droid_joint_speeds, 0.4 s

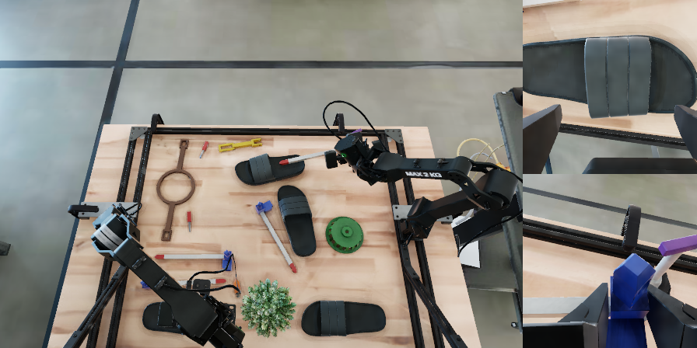R joints -33 79 32 -5 38 27, 260 -266 101, 78 6 -62, 19 -97 13, 22. L joints -39 125 110 -85 9 -128, -263 180 120, -1 22 -98, -1 -98 -22, 79. Camera -294 14 1054, 43 0 -90, 1 -100 0

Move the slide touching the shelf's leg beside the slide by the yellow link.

[0.00, 0.00, 0.00, 0.00, 0.00, 0.00, 1.00, -0.05, -0.01, -0.45, 0.42, -0.01, -0.03, 0.00]
